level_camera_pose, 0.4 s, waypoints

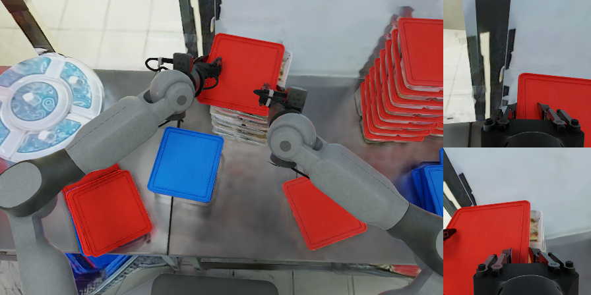R 135 880 573, -3 61 80, 98 18 -10, 31. L -22 882 667, 29 55 78, 96 -16 -24, 36. Camera 1261, 0 91 41, 100 0 0
R534720393497561580598518490031 L495720417529555578596484476036

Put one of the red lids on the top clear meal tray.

R537722396498561580597519488031 L502723420533556576594483472035
